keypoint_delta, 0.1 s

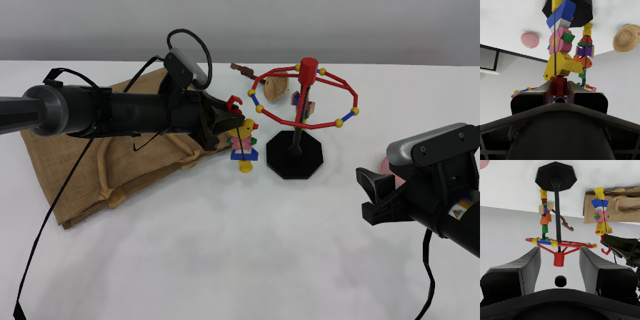R 176 451 270, -34 55 76, -92 -5 -38, 44. L -22 501 409, 83 45 33, -42 13 90, 17. Camera 698, -2 84 54, 100 2 0

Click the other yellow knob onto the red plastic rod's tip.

R500500500504500502496500498 L505505501510495484495499515
